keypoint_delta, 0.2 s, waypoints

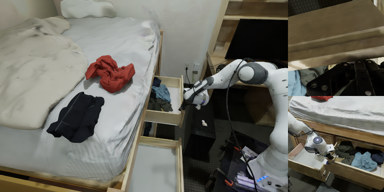R 323 947 926, -32 94 13, -37 0 -93, 0. Camera 484, 0 65 76, 100 0 0

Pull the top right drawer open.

R516493485506502498504502489
